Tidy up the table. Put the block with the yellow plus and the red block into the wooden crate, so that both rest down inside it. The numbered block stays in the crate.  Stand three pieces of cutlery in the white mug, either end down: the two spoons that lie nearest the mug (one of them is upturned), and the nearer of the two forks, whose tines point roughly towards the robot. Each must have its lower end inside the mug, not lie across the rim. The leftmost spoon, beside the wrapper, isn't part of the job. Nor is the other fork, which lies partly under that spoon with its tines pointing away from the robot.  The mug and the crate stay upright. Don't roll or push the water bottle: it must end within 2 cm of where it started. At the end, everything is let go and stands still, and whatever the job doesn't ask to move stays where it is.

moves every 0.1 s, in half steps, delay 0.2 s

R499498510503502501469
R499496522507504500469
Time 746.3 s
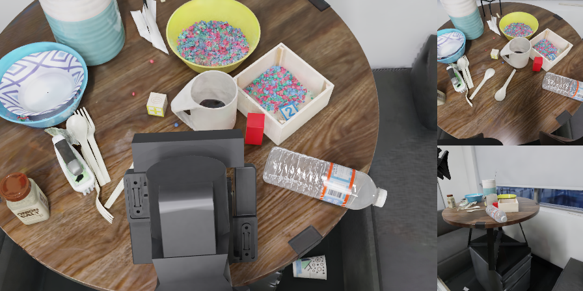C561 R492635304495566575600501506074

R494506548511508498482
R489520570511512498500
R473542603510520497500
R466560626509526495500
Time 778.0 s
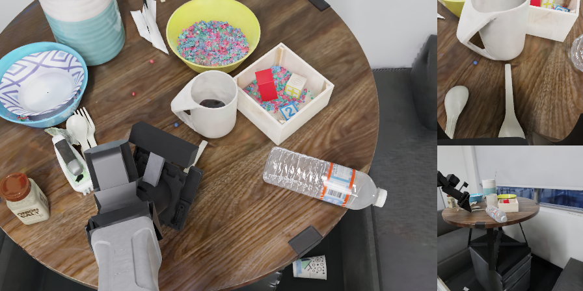C561 R481688335533567567589501455056

R497506499496494500500
R497504499
hold
hold
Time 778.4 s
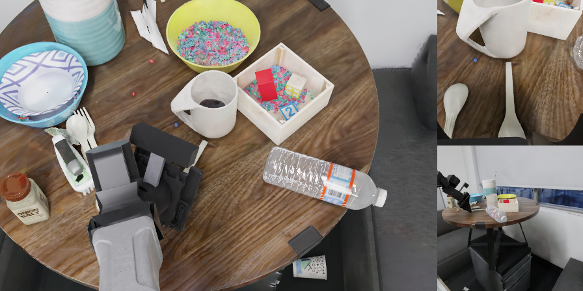C561 R480690335532568566590500456056

hold
hold
hold
R501498502500500500460
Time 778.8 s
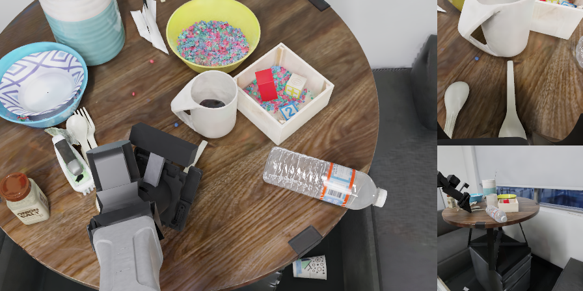C561 R480690334531568566590500457056

R501498502500500500460
R501498502500500500460
R500498500500500500468
R500498500500500500468
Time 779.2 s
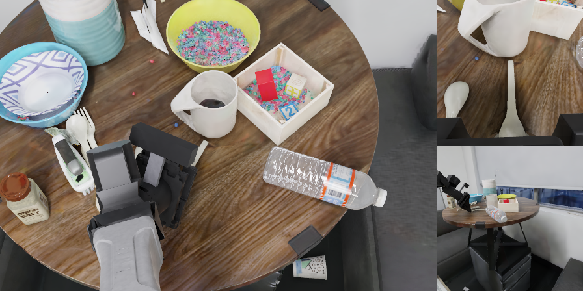C561 R480690334531568566591500457033

R500498500500500500468
R501484495
R500468488502500499490
R499444475499494491490
R499420463496488486490
R497392453493474474490
R497372453492462463490
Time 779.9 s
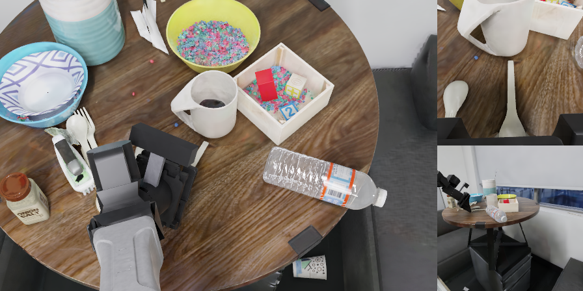C561 R481688333532569565591497459033

R497372453483448449490
R503378454477438439490
R512380469472432430490
R520380479469426425490
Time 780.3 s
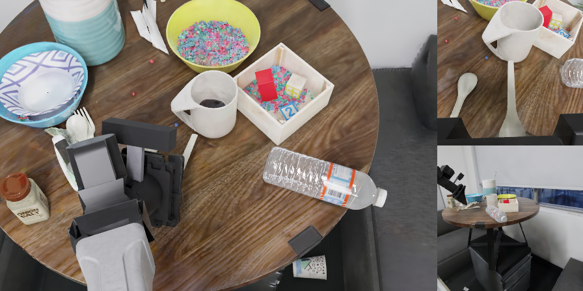C561 R480673328529568567596478482033

R525392503463422420490
R528406518459420417490
R530406534458420415490
R536414544455422415490
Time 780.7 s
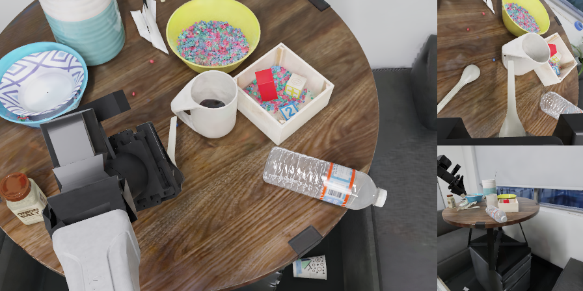C561 R482656330527568568582447520033

R544422546452426412490
R553418550452430412490
R559424551451434411490
R559432551449436412490
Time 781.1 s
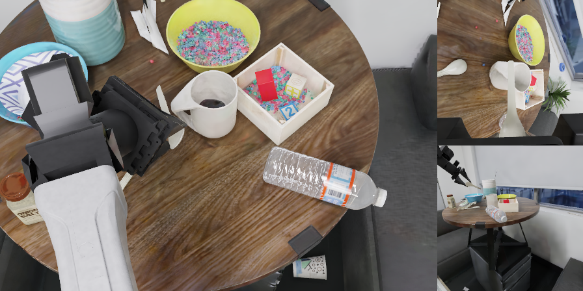C561 R486642341529568567543428554033

R556448550449440412490
R555458548447444413490
R553474545450452418490
R548482544454458425490
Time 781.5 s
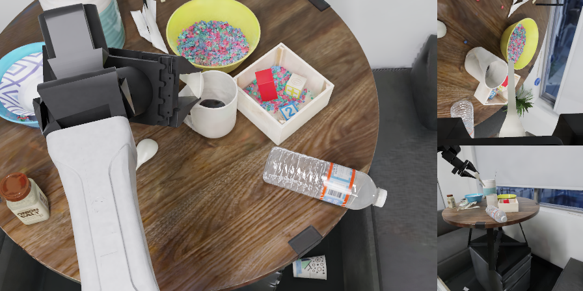C561 R494632353535568564496432574033

R541494536463466438490
R533500531470474450490
R525510518479484466490
R517512509486492476490
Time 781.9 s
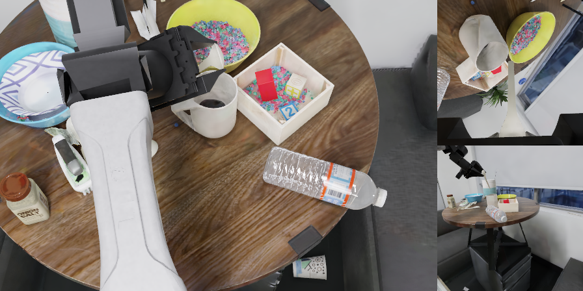C561 R500632361543567560463452580033

R510508501491498485490
R507506500494500490490
R506506499496502493490
R505500497499502494490
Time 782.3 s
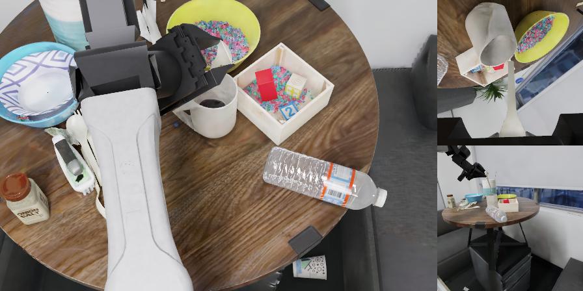C561 R501633362545567559456459580033

R507494496500502493490
R507494496501502495490
R506494494
R504496495
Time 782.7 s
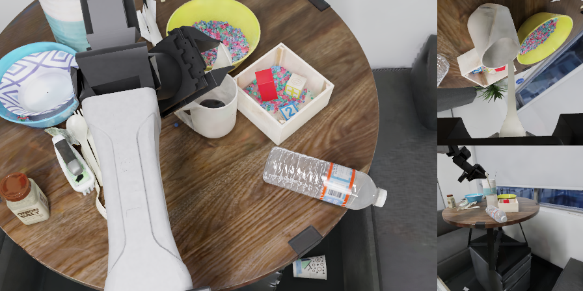C561 R502634362546567558456461581033

R502496496
R502488499
R500484500
R500482500
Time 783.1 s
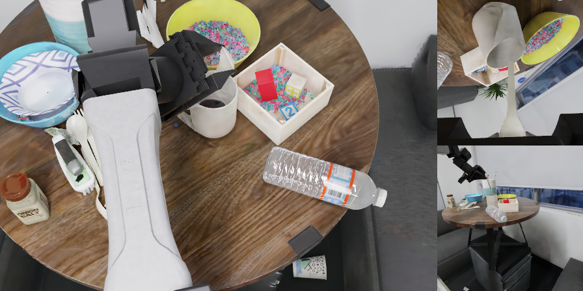C561 R502636362548568556455464582033

R499484498
R499484498
R500484496
R500484496
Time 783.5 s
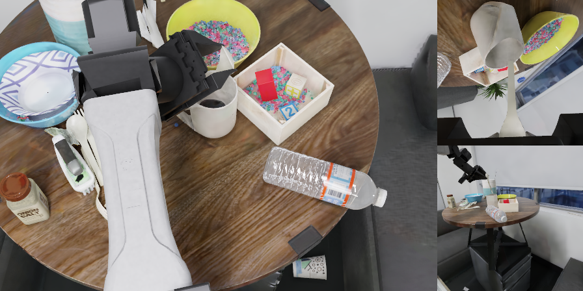C561 R502636362548567557456463581033

R501484497
R499492498
hold
R498506501
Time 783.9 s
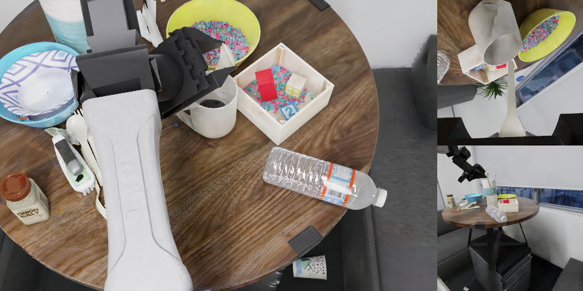C561 R502633362547566558456461581033

R498506501
R498506501
R498506501
R498506501
R498506501
R500506504
R501506506502500499490
R503526512499500498490
R502546520496500498490
R504570526491500496490
R504588530488500496490
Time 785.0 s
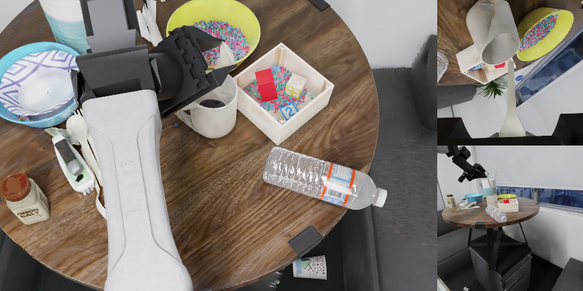C561 R502634362547566559456460580033

R505592527485500495490
R505598527485500495490
R505592523485500495490
R504584521488500496490
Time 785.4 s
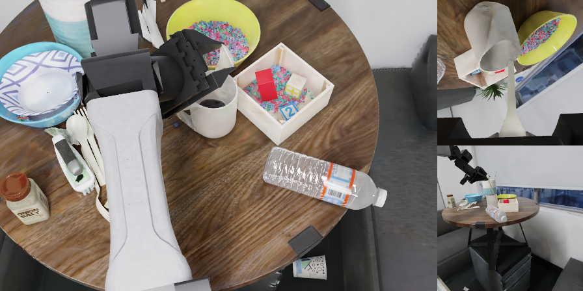C561 R502640365548566558455462581033

R504578519488500496490
R505576516488500496490
R507574515488500496490
R506574513486500497490
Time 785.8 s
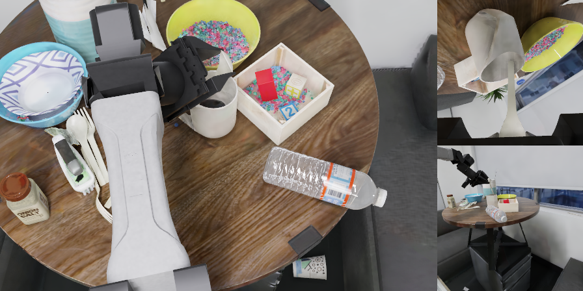C561 R502644367548567557455463581033

R506576513486500497490
R506572513486500497490
R505568511488500496490
R505562511489500497490
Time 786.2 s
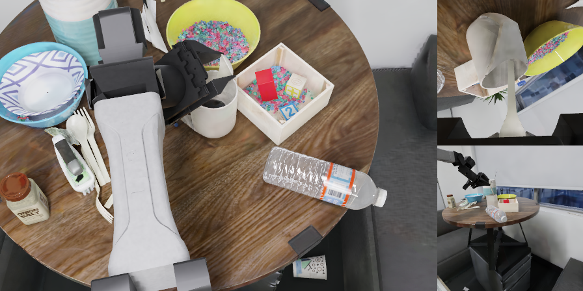C561 R502648367548568556454465582033

R505554511492500498490
R503552510492500498490
R505552509492500498526
R505552509491500496526
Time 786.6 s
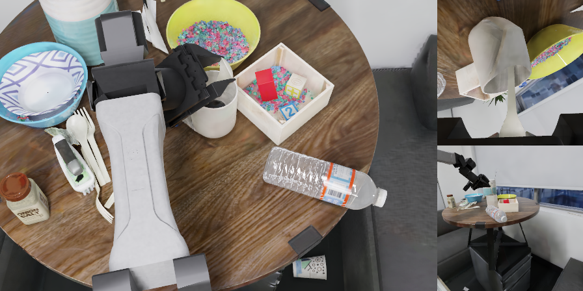C561 R502649368548568555454466582033

R504552507489500497525
R504554507489500497505
R503548505490500499500
R504528502
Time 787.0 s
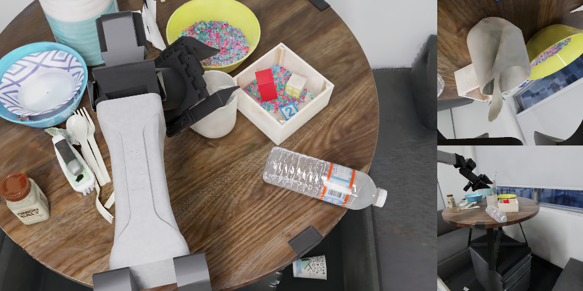C561 R502652368549568554454467583058

R501504502
R500490500
R498490501
R497492499
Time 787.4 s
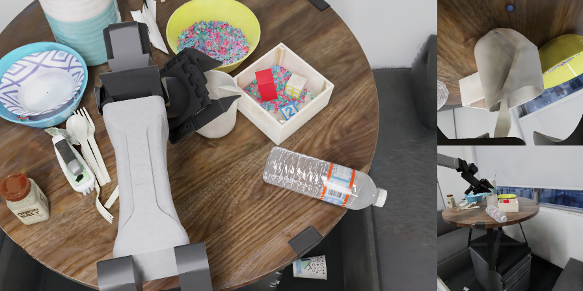C561 R503657369549570552454470584058

R497490499
R498492501
R498492501
R498492501
R497492499
R498492501
R498492501
R498492501
R500492500
R499496498
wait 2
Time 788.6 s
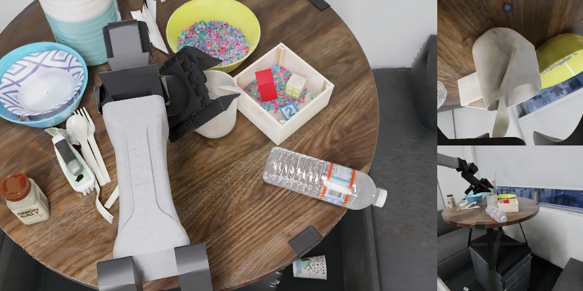C561 R503656369549570552454470583058

hold
R499480491503502501500
R498462485505502501500
R486434466507502500500
R478408448508502502500
R470408432507504503500
R461424423503506505500
R449470419494510520500
R447510415486514534500
